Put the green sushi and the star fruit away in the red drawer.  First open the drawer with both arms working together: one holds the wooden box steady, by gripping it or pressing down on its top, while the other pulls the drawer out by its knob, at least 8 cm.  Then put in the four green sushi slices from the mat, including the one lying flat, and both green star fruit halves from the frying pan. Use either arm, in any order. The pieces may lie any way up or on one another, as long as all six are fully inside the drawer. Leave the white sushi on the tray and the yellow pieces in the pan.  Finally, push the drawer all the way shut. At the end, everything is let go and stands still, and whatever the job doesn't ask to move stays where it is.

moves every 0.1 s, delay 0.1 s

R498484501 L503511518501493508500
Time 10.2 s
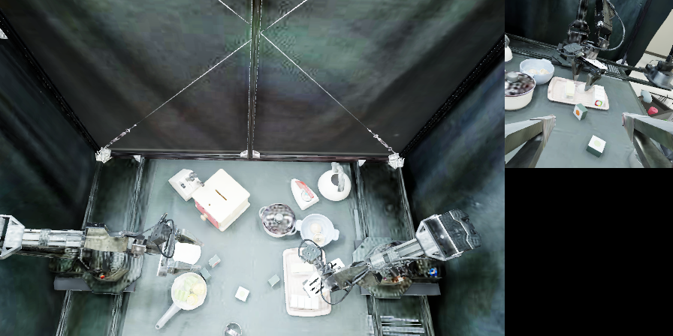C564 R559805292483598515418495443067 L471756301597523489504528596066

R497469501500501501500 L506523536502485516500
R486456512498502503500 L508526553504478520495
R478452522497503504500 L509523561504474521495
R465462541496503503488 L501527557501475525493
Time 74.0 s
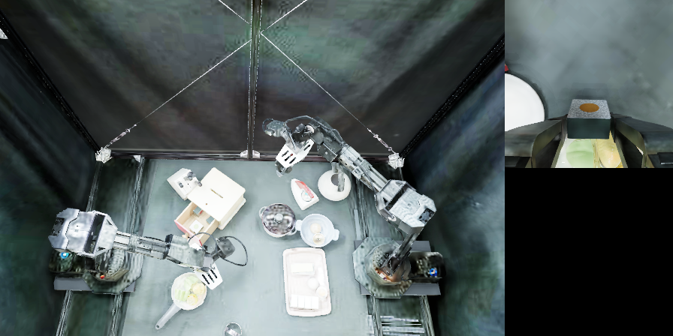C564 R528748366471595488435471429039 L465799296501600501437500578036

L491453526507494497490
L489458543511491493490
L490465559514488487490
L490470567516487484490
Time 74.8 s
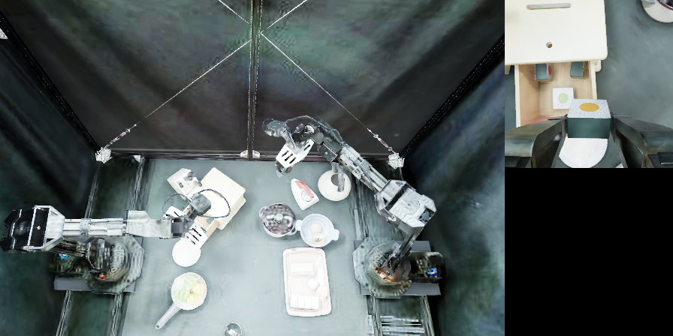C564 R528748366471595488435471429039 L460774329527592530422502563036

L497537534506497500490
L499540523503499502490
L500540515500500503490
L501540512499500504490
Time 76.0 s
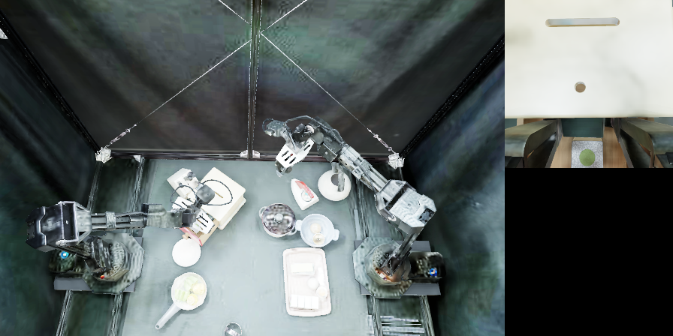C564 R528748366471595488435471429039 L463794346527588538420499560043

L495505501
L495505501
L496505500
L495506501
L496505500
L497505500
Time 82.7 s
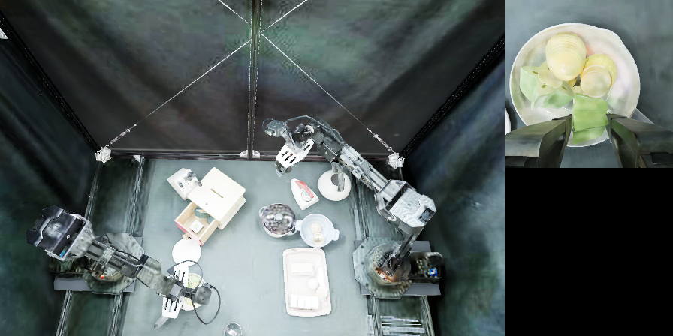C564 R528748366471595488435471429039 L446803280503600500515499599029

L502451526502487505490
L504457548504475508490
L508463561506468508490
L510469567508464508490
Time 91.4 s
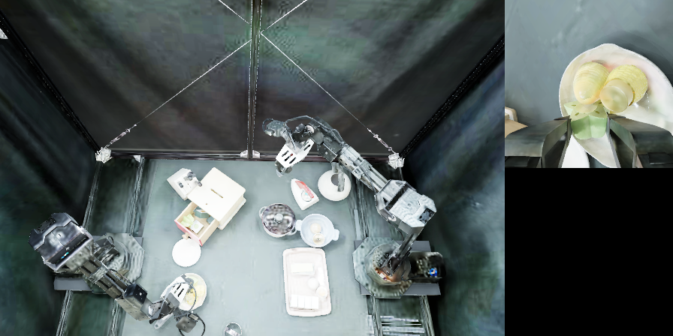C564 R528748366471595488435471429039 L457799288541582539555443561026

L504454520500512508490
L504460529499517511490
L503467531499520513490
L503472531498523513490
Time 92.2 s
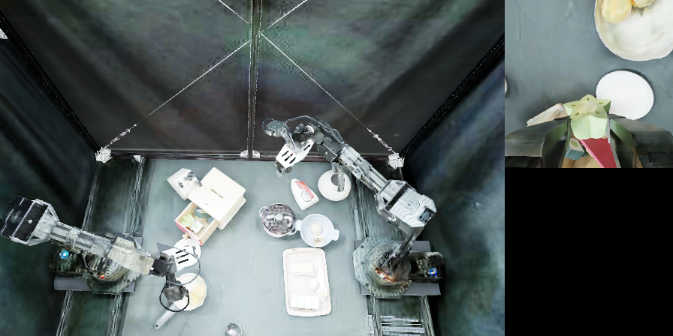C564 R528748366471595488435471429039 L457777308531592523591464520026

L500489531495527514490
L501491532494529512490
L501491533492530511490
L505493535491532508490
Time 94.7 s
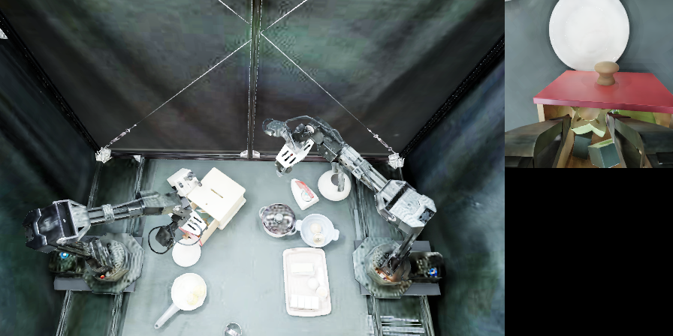C564 R528748366471595488435471429039 L460793330515599492579483441034

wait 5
L500485501
L501470501501501499500
L497465497503501498500
L492468492505500497500
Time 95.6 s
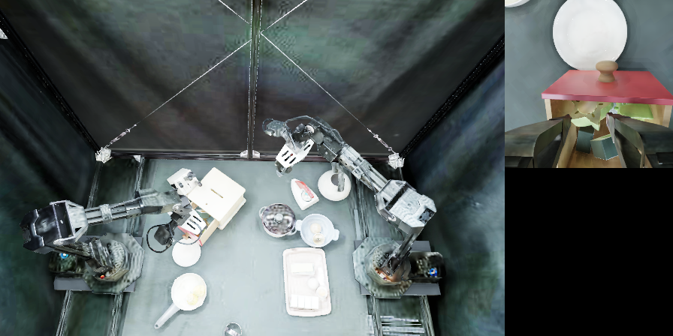C564 R528748366471595488435471429039 L460788330514599491578483439034

L488480485510501494492
L487490480514501492492
L483504475517501491489
L479513474518501492493
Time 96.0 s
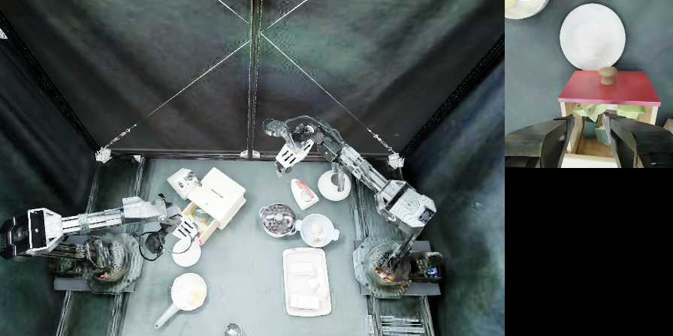C564 R528748366471595488435471429039 L457781325522598503577485438026

L476524477519501493489
L474532481519500494492
L476538492517500497492
L480540501514499500500
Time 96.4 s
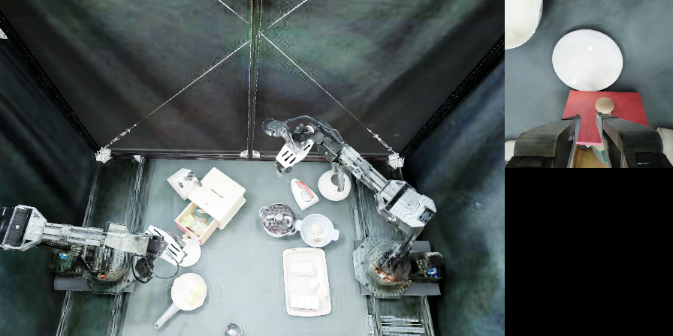C564 R528748366471595488435471429039 L449788316530592524578491438013

L488528510509498501500
L495516511506498501500
L498507509503499501500
L497505506
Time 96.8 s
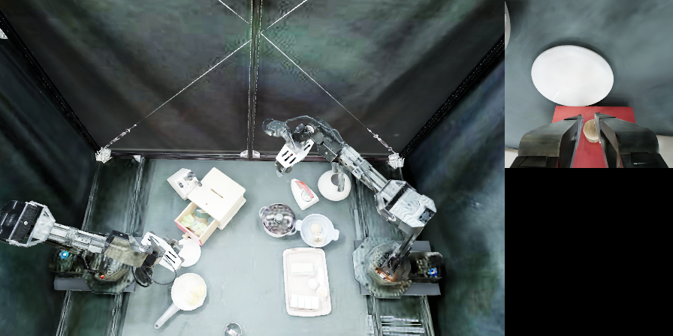C564 R528748366471595488435471429039 L447796317530589533579496439010

L496504504
L496504503
L496504503
L496504503
L497503503
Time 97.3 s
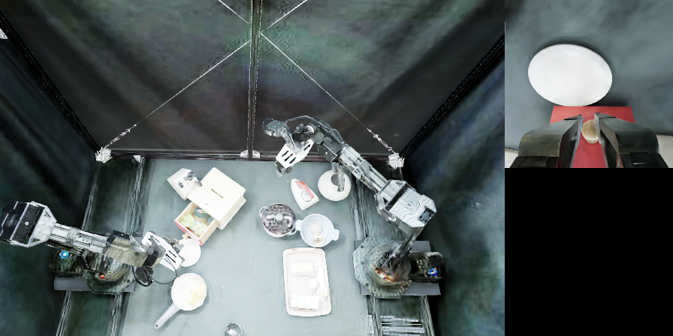C564 R528748366471595488435471429039 L447796318530589534579497439010

L498502502
L498501501
hold
hold
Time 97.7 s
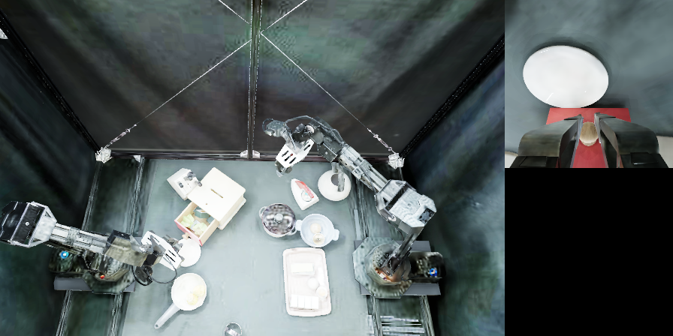C564 R528748366471595488435471429039 L446797319529589534579498439010

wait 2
L510500510499499499500
L520500520499498498500
L526499529499498498500
L528496530
L528496531
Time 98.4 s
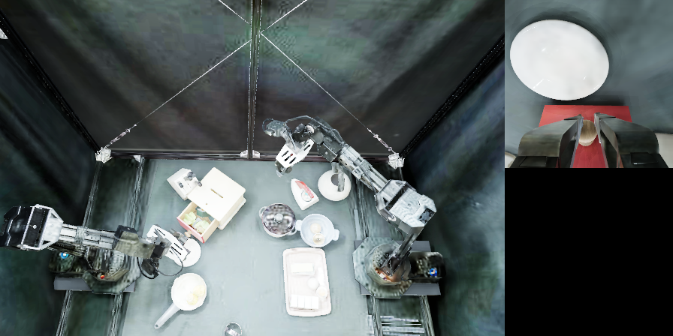C564 R528748366471595488435471429039 L450798326528590534580498440010

L528495530
L528495529501500498500
L528495529
L524495524
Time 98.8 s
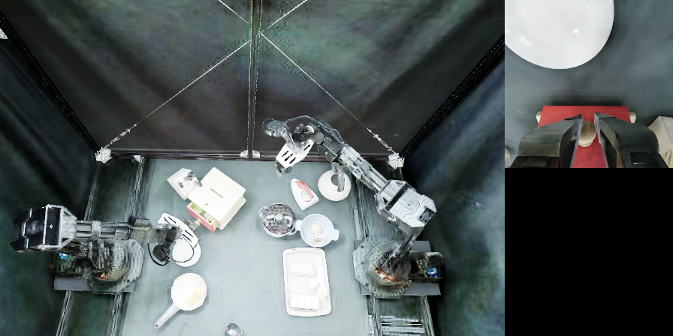C564 R528748366471595488435471429039 L458799336527590534580498440010

L521495520500501499500
L515494513
L511493509
L508492505
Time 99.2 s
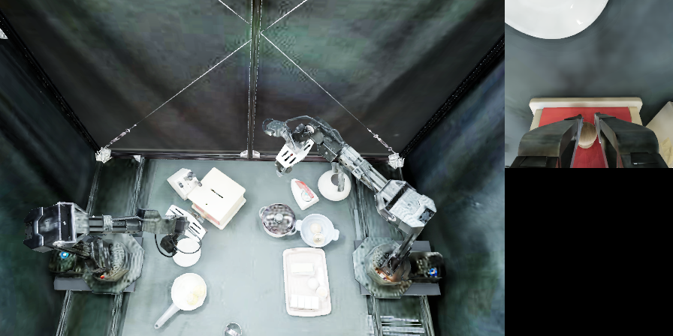C564 R528748366471595488435471429039 L462799342527590534580499439010

L507493503
L508493503501501497500
L507493503
L507493503
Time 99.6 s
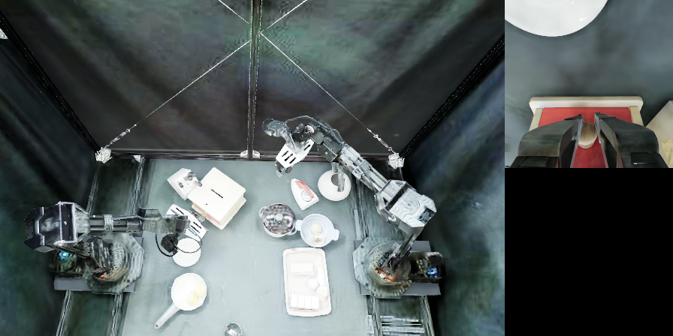C564 R528748366471595488435471429039 L463799342527590534580499439010

L506493503
L506493503
L505494503
L503496502
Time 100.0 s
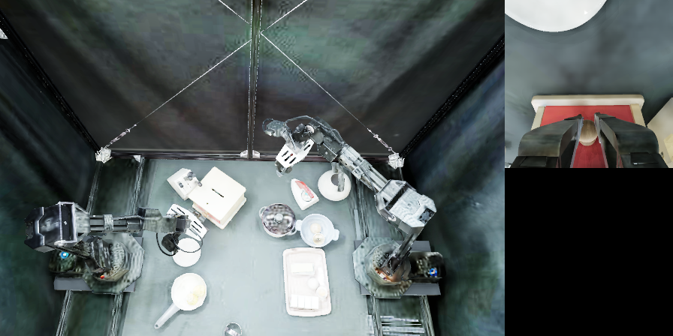C564 R528748366471595488435471429039 L464798342528590534579499439010

L501497501
hold
hold
hold
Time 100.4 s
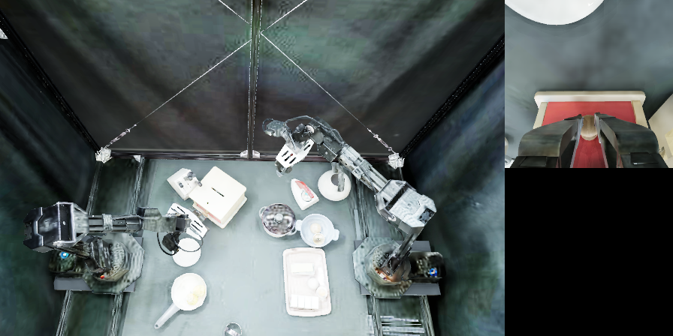C564 R528748366471595488435471429039 L464797343529589534579498439010

hold
L491498490500499501507
L482495481501499501507
L470490467501500504518
L463486458500502506514
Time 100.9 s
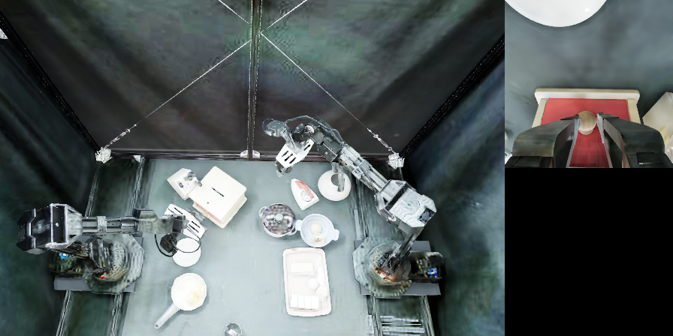C564 R528748366471595488435471429039 L462794341529589536580497441019

L468483463500502504516
L474484471499501502509
L486490480499501501507
L493497486498501501500
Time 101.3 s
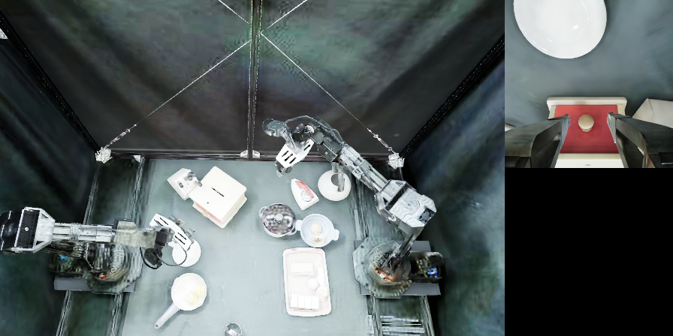C564 R528748366471595488435471429039 L453786330529589536580498440037

L496503491
L497504494
L498505495
L498505495
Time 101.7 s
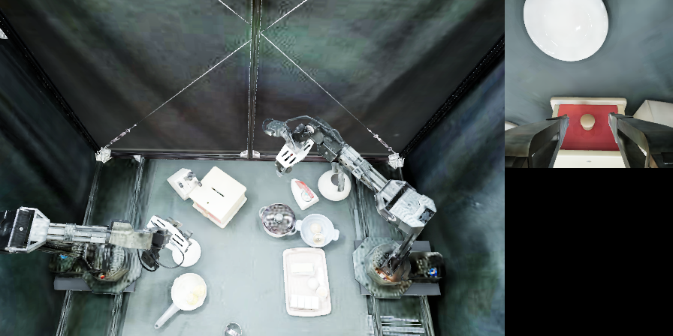C564 R528748366471595488435471429039 L453785328530589535580497440039

L498505495
L498505495
L498505496
L498504498
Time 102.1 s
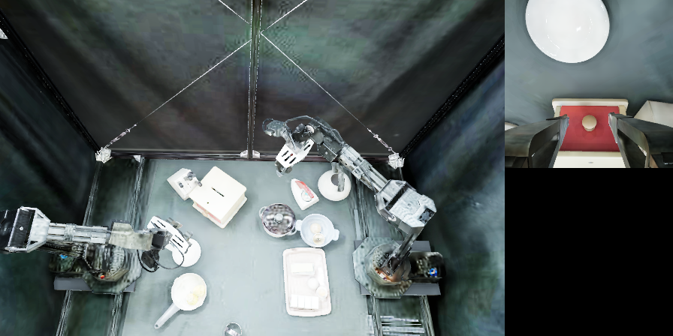C564 R528748366471595488435471429039 L453785327530589534579497439039

L498504499
L498503499
L498502500
hold
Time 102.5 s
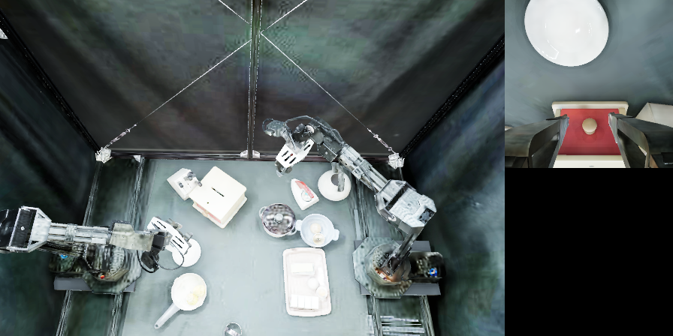C564 R528748366471595488435471429039 L452786327529589534579498439039

hold
hold
hold
hold
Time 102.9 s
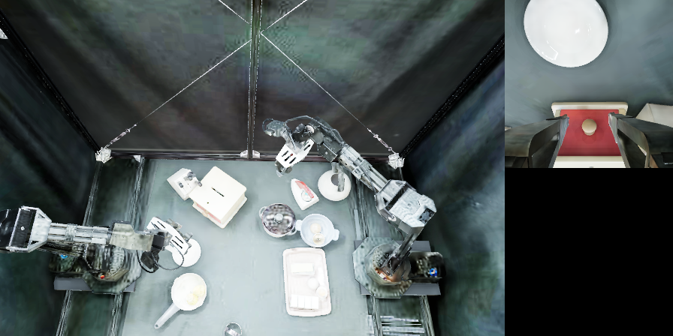C564 R528748366471595488435471429039 L452786327529590534579498439039

hold
hold
hold
hold
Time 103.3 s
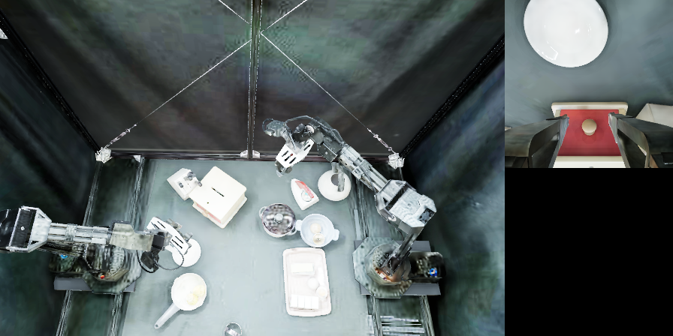C564 R528748366471595488435471429039 L452786327529590534579498439039

hold
hold
hold
hold
